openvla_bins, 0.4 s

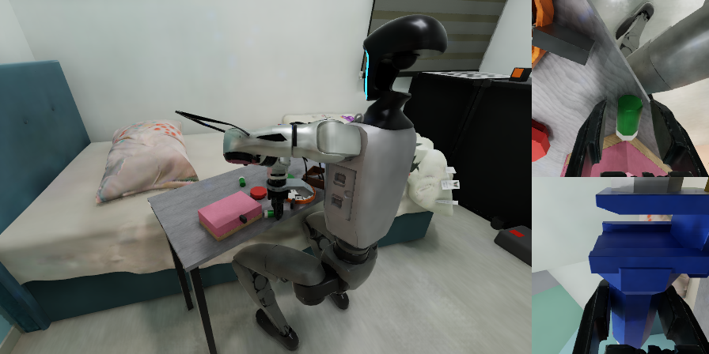R 91 -170 841, -64 -35 68, -15 93 33, 40. L 35 113 730, -1 87 48, 7 48 -87, 43. Camera 563, 0 -87 -49

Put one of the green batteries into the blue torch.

128 128 128 128 128 128 0 128 128 129 128 128 128 0
